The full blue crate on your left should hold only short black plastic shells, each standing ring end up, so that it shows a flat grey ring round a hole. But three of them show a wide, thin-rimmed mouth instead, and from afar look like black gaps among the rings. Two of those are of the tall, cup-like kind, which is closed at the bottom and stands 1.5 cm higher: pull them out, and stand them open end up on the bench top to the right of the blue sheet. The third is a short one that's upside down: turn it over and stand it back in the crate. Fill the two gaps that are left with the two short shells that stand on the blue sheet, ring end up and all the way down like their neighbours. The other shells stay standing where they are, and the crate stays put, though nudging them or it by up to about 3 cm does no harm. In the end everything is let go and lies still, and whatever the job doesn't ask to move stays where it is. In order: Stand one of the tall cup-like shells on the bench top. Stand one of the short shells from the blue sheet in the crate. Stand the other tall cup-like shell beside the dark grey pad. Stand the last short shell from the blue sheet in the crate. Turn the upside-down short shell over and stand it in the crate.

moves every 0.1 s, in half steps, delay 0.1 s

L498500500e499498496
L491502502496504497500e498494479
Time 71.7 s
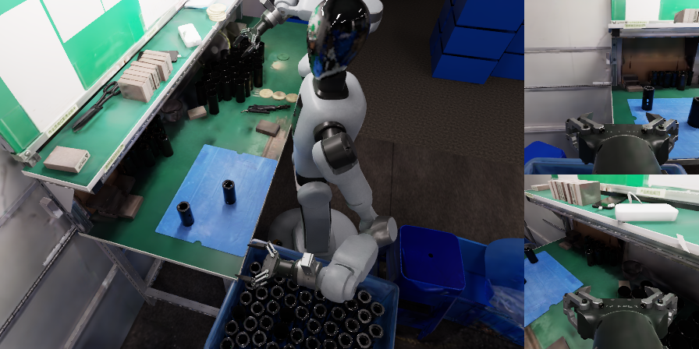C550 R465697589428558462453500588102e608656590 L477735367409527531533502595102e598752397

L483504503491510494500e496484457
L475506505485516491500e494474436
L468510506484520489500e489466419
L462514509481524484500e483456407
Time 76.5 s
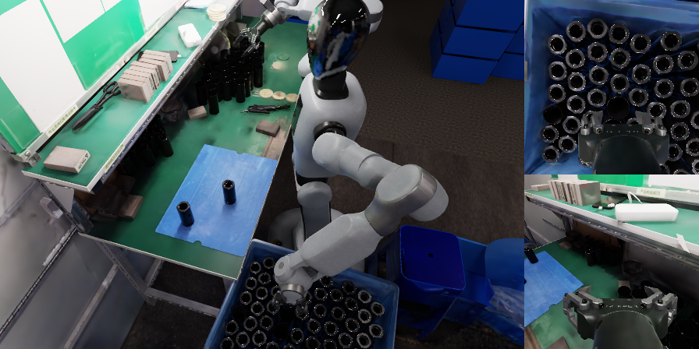C550 R465697589428558462453500588102e608656590 L522782334497600498597502477065e579639353

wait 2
L500518500
L500534498
R496502487500494500473e489468494 L502542500502502498500
R494504477500488500473e482462499 L502540498
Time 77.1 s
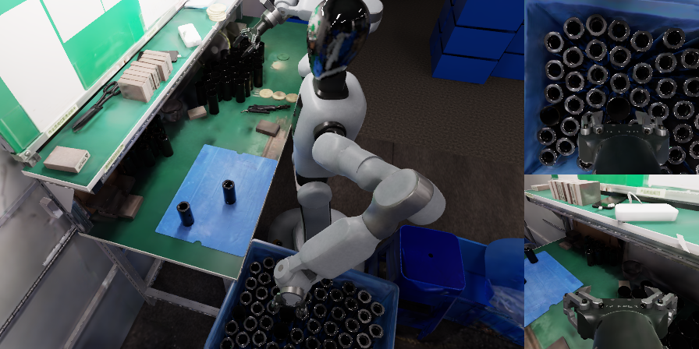C550 R465697588429558460451500587096e607655591 L522787334498600499597502476065e577642351

R490512455502478498480 L500534500
R483512440502468500495 L500530500
R478514421500460500500 L500518500500500500465
R476514418500458500500 L500508500500500500465
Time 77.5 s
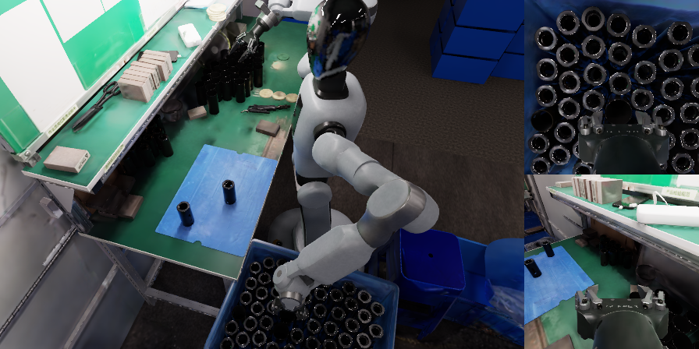C550 R462700574441559445431499573076e597653598 L522792334498600499597502476054e575645349

R475514414500456500500 L500502500500500500474
R473514414500456500500 L500502500500500500480
R474518398500458500500 L500502500500500500480
R477522384500460502500 L500502500500500500480
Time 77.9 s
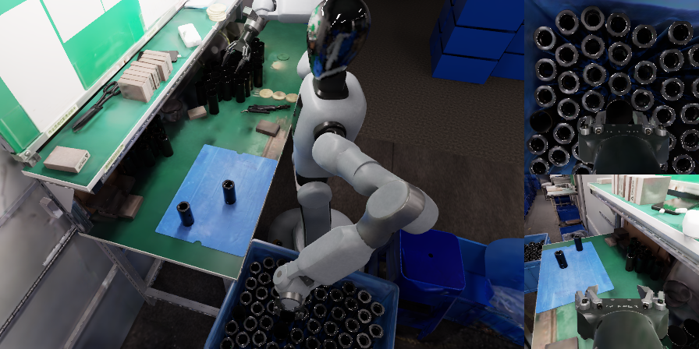C550 R458703558457559432415499552076e583657609 L522792334498600499597502476052e575645349

R485528371500466500500 L500482500
R490530366500474500500 L500462500
R494530365500480500500 L498422498
R498530365500482500500 L496394501
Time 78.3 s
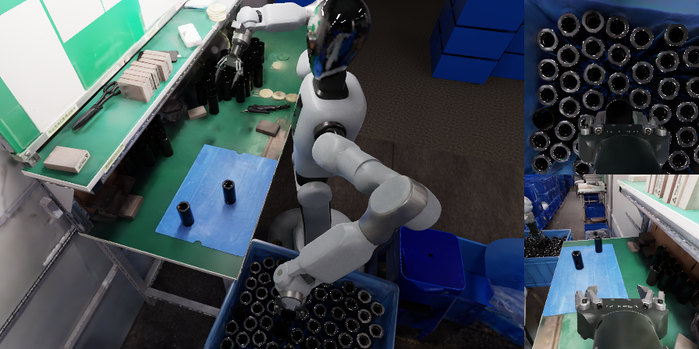C550 R454710530471560425407498535076e562670618 L523782334499600500597501476052e578638354

R499528364498482500500 L494374499e531426563
R501528362498482502500 L496366501e528424570
R501524362498484502500 L493366507
R503518360498484502500 L485368516
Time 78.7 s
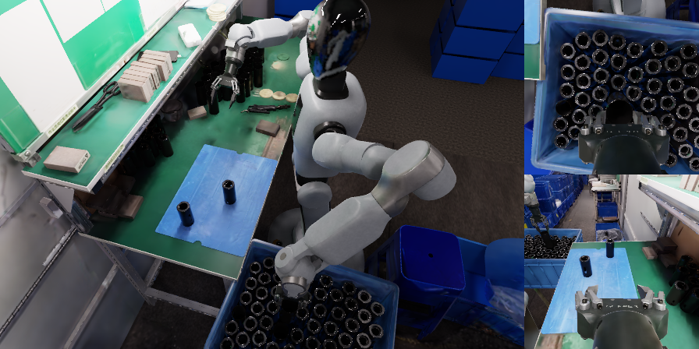C550 R453716504478559423404499526076e541684620 L521756335498600500597502477052e583626366

R504512358498486502500 L468380539
R502518356502490500500e369466474 L456388553498500500490
R507520343504490501500e351458460 L441414577
R513520344504490501500e347460445 L431432587e478474522
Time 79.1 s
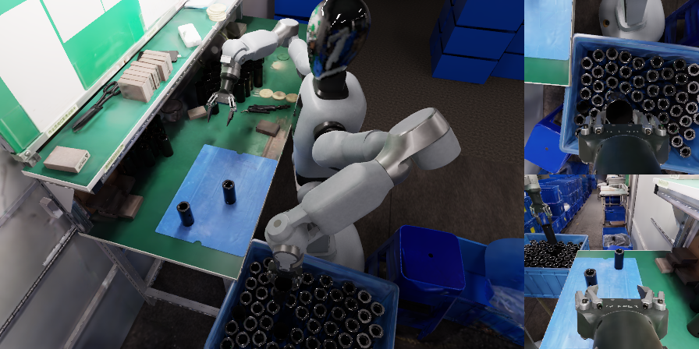C550 R452718481481558421403499523076e520688616 L513737345497600499598502478052e582618374

R514514358502492500500 L427454600498500500490e466478510
R510508368 L424462602
R509508365 L426466602
R509508365e382462399 L424464602
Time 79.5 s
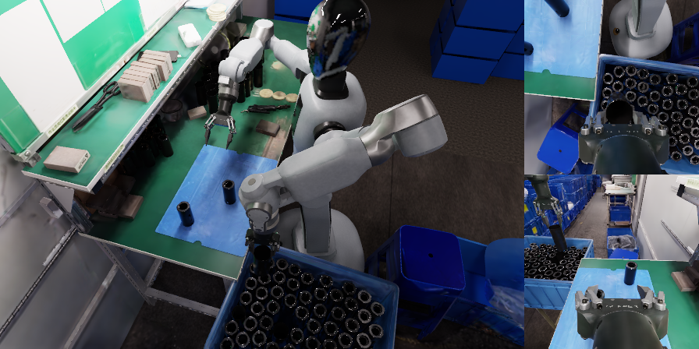C550 R454720450483558421402499521076e491682599 L495728368497600499598502479052e572612378

R509508376e399448398 L424464602
R502508389 L423464600498500500490
R501506417 L421468599
R503504440e464458441 L420472601
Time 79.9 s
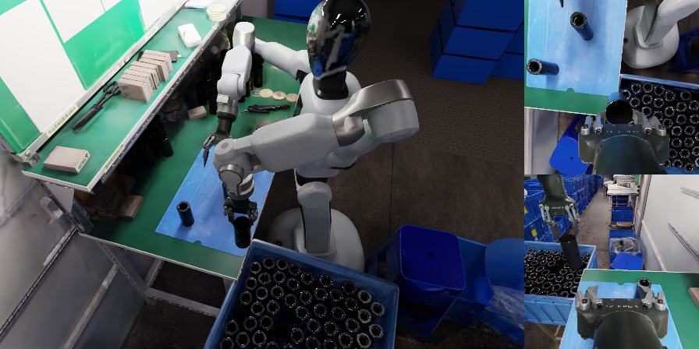C550 R455721431483559421402498519076e477676585 L481722387498600499598502480052e558607383

R499502471e487448471 L420478603498506500490
R495502493 L418482603498508500490
R496502501 L421488597500508500490
Re505458495 L426492592500508500490
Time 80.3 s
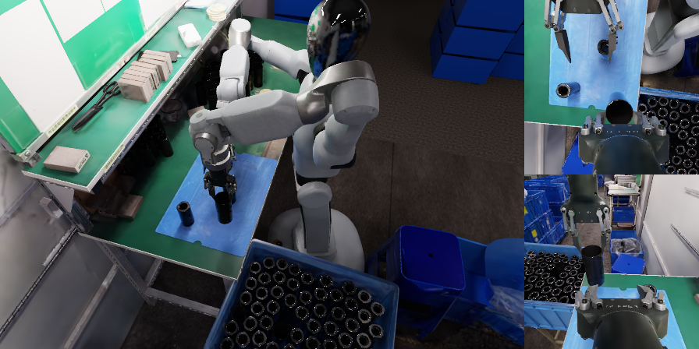C550 R455721427483558420402499520076e474669580 L464719409498600499597502476052e540603392

Re507446493 L445496569500506500490
L461496548e457506512
L482498523e480506496
Re503480496 L494498509
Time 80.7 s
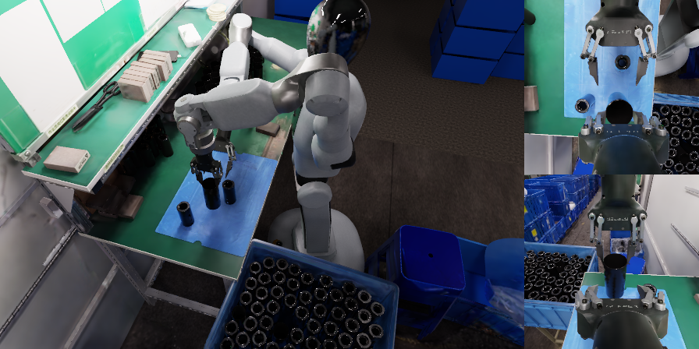C550 R455721428483559421402498519076e475665579 L457718417498600499596502474052e532603396

Re505478497
hold
hold
hold
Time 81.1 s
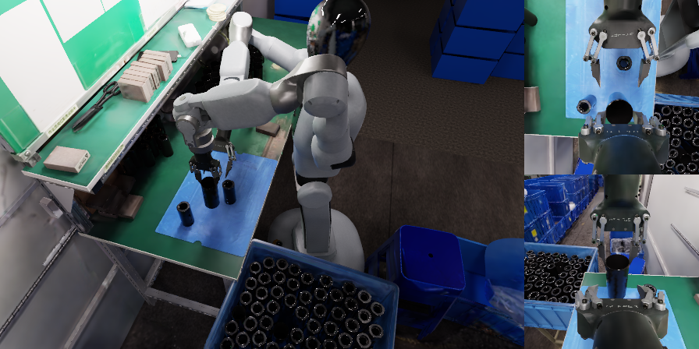C550 R455721427483559421402498520076e475664579 L457718417498600499596502474052e531603395

hold
hold
hold
hold
